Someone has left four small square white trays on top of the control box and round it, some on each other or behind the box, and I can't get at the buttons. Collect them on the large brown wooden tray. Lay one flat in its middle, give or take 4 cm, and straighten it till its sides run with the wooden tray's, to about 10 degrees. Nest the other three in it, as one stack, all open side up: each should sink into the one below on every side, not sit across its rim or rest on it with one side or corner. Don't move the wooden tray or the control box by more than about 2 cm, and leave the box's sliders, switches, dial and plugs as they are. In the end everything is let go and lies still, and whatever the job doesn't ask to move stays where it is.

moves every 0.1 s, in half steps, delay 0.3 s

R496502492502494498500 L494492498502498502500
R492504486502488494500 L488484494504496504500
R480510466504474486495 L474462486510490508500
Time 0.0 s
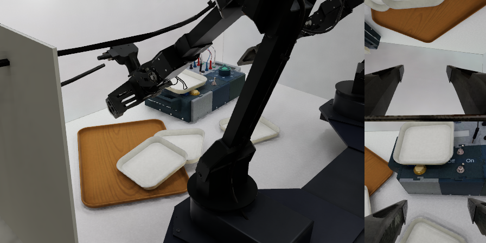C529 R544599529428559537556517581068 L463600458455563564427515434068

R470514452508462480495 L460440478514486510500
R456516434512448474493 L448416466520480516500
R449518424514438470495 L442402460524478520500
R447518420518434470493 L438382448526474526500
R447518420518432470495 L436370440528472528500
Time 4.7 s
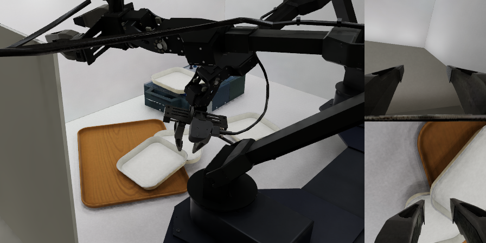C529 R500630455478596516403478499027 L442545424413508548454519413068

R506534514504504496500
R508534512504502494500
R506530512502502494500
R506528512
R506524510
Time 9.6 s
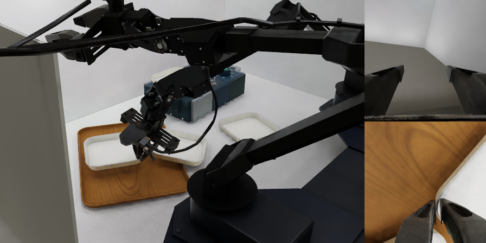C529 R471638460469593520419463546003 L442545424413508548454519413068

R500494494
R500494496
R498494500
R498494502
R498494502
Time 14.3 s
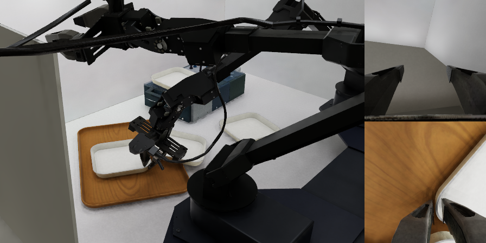C529 R475644459468593519419463546020 L442545424413508548454519413068

hold
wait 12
R502488500
R508478496
R520458492498508502500
R530442486496516504500
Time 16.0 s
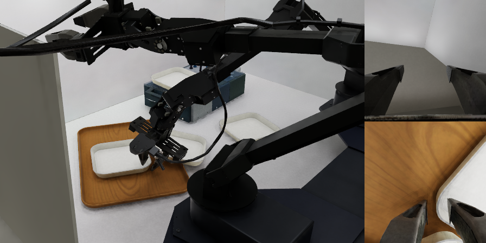C529 R475643459468593519419462546021 L442545424413508548454519413068

R562454488496522508500
R590474493496526510500
R618488499496530512500
R636492501494532512500
R628496503496528510500
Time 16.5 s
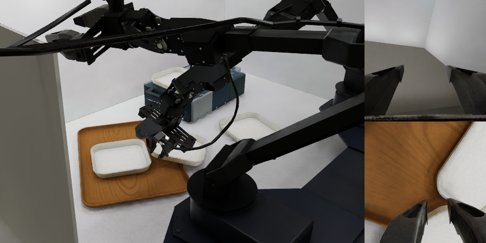C529 R485634458466592521429460558021 L442545424413508548454519413068

R612502503498522508500
R578506507500516506500
R556510506500510502500
R530512506
R516514506
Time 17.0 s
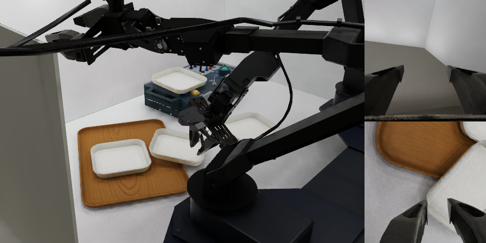C529 R509630458462589524449457575021 L442545424413508548454519413068

R508514504
R506514504
R506514504
R506514504
R504514504
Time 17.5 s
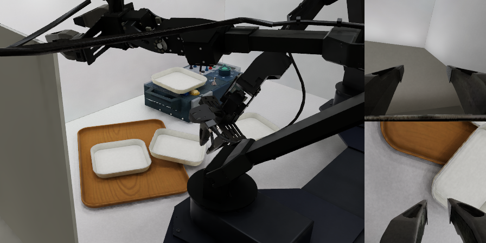C529 R512630458461589525451457576021 L442545424413508548454519413068

R504512502
R504512502
R504510502
R502506502
hold
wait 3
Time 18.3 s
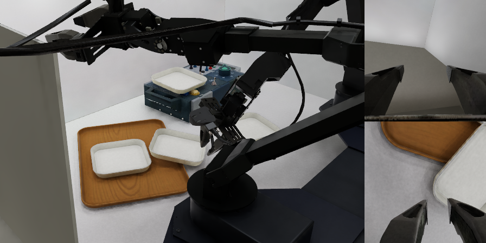C529 R513632459462589526451457576021 L442545424413508548454519413068

R498508502
R496516504
R492524504502502500500
R488530508
R484530510
R478522508
R478514508
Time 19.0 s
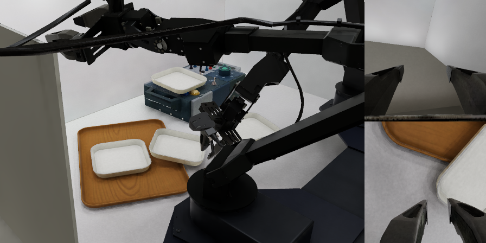C529 R513636459464589527450457575021 L442545424413508548454519413068

R480510506
R480508506
R482506506
R484504506
R484504504
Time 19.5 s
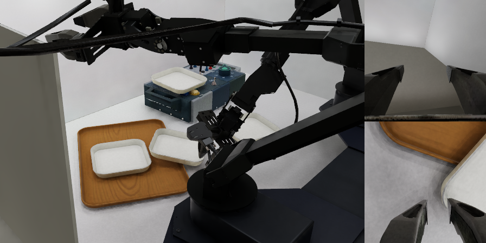C529 R512641460464589527449456574021 L442545424413508548454519413068

R482502504
R482500504
R484500504
R486498504
R486496506
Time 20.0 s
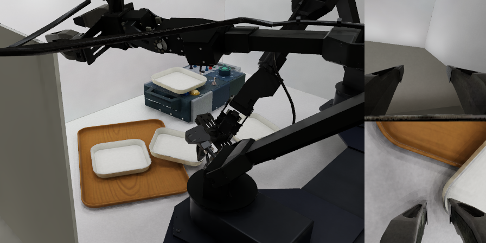C529 R511644461464589527449456574021 L442545424413508548454519413068

R486496506
R486494504
R488494504
R486492502
R490494502
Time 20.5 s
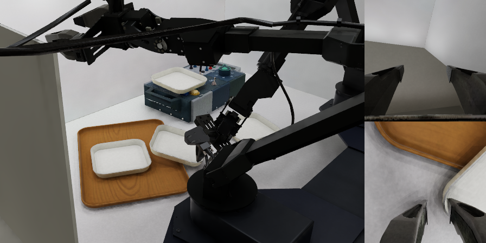C529 R510644461463589527449456574021 L442545424413508548454519413068

R494496500
hold
hold
hold
hold
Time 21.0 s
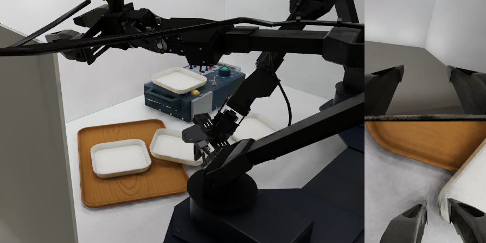C529 R509644462463589527451456575021 L442545424413508548454519413068

R500498500500500500478
R502500500500500500478
R502500500500500500491
hold
hold
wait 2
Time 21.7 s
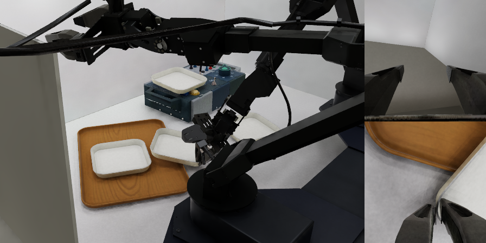C529 R509644462463589527451456575003 L442545424413508548454519413068

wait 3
R500488500
R502476500
R504450500500496498497
R506432502502492498497
R484436500502484494497
R462450500504478492497
R416472497504474490497
R382484497504470488497
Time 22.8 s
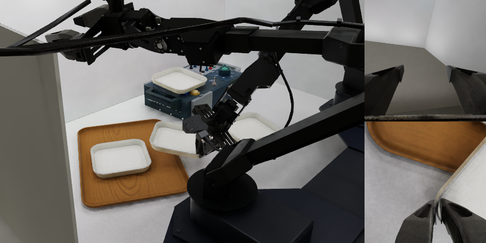C529 R509635461464589526446457572003 L442545424413508548454519413068

R370500497504468486497
R368504497502468484497
R392506495502474488497
R414506493500480490497
R448510492500488494497
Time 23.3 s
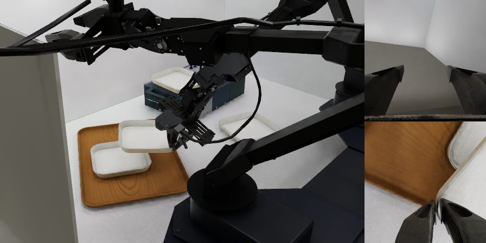C529 R486631460467592521425461553003 L442545424413508548454519413068

R470516494500494498497
R486510494
R490502496
R492496498
R494496498
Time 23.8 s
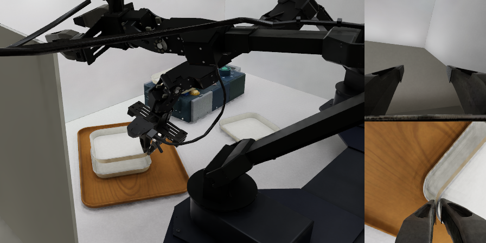C529 R475635460470593519419464547003 L442545424413508548454519413068

R496496498
R494494498
R496496498
hold
hold
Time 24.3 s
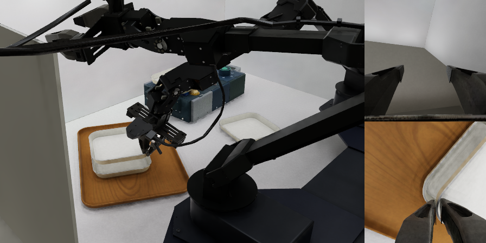C529 R475634460469593519419464546003 L442545424413508548454519413068

hold
R502508500
R502514498
R502514496498502500497
R504516496
R506516494
R506514496
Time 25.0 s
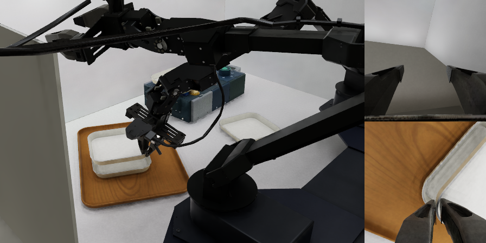C529 R474635459469593518419464546003 L442545424413508548454519413068

R508516498
R508516500
R508514500
R508512500
R508510500
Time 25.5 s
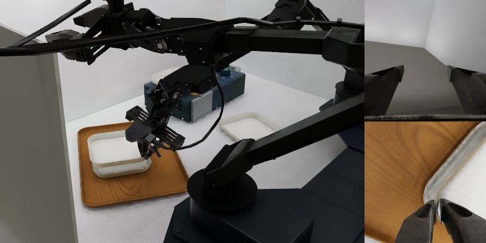C529 R474637459469593518419464547003 L442545424413508548454519413068

R508508500
R506506498
R502504498
hold
R502502496
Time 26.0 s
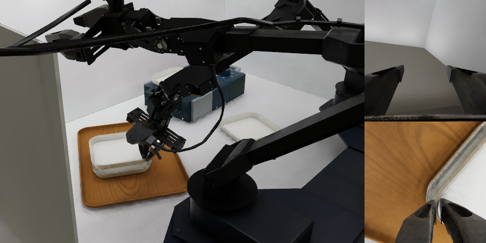C529 R475638459469593518419464547003 L442545424413508548454519413068

hold
hold
hold
hold
hold
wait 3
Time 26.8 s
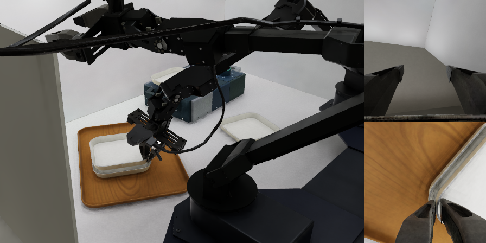C529 R475639459469593518419464547003 L442545424413508548454519413068

R500504502
R500510500
R498512500
R500514502
R500512500
R500510500
R498506502
R498504500
hold
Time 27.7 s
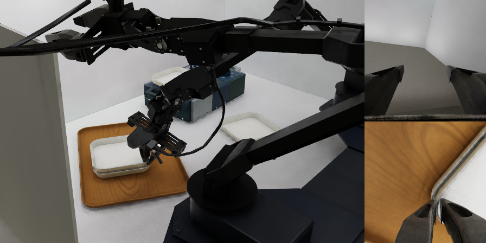C529 R475641459469593518419464547003 L442545424413508548454519413068

hold
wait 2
R498500500500502500519
R498498500500502500519
R498498500500500500514
hold
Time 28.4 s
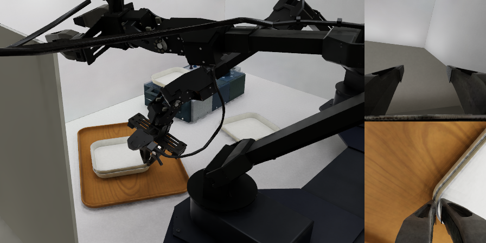C529 R475642459470594518419465547007 L442545424413508548454519413068

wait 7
R504490498
R506476496
R516454492500514500500
R524432490500526502500
R546438500500538502500
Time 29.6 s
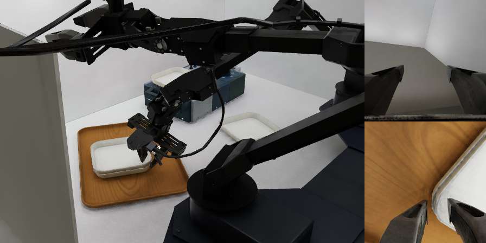C529 R475642459471594519419465547021 L442545424413508548454519413068

R566456516500542504500
R596476539500554502500
R614484553502562502500
R630488559502568502500
R636490561504568502500
